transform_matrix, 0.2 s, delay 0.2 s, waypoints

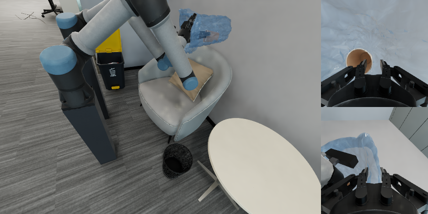R 675 -115 1069, 67 53 52, -23 -52 82, 33. L 819 -104 981, 96 -25 15, -29 -79 54, 38. Camera 161 -823 1242, 33 59 -74, 92 -38 11
right matrix: -0.707 -0.226 0.670 0.675 0.668 -0.524 0.528 -0.115 0.232 0.821 0.522 1.069; gripper: 0.033
left matrix: 0.015 -0.291 0.956 0.819 0.561 -0.789 -0.249 -0.104 0.827 0.541 0.152 0.981; gripper: 0.038

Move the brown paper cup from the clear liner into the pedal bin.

right matrix: -0.703 -0.224 0.675 0.675 0.672 -0.520 0.527 -0.114 0.233 0.824 0.516 1.069; gripper: 0.000
left matrix: 0.012 -0.288 0.958 0.827 0.560 -0.792 -0.245 -0.104 0.829 0.539 0.151 0.982; gripper: 0.000
